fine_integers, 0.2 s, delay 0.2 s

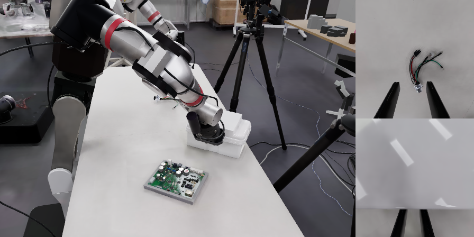R 403 -152 76, 28 41 -87, 82 -57 0, 21. L 331 398 115, 4 0 -100, 1 -100 0, 49. Camera 124 -1061 749, 14 85 -51, 99 -16 0
40337,-15229,7638,-24964,-13139,-6668,2098,33067,39776,11521,-31408,-96,-592,4917

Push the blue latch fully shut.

39940,-15844,7921,-24934,-13130,-6684,2004,33062,39779,11520,-31404,-100,-584,5000
